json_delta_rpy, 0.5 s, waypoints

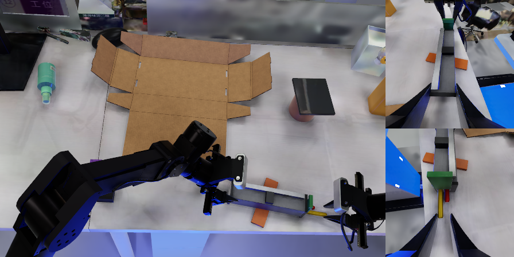R 292 -375 24, 9 65 -76, 99 -13 1, 24. L 322 -143 41, -8 -79 -61, -99 11 -1, 45. Camera -4 -1 857, 51 -3 -86, 6 -100 7

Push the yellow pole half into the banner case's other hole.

{"right": {"position": {"x": -0.1, "y": 14.5, "z": -3.1}, "rotation": {"roll": 0.1, "pitch": 0.7, "yaw": 1.1}, "grip": 0.11}, "left": {"position": {"x": -1.5, "y": 0.5, "z": -2.3}, "rotation": {"roll": 0.7, "pitch": 0.3, "yaw": 0.1}, "grip": 0.00}}
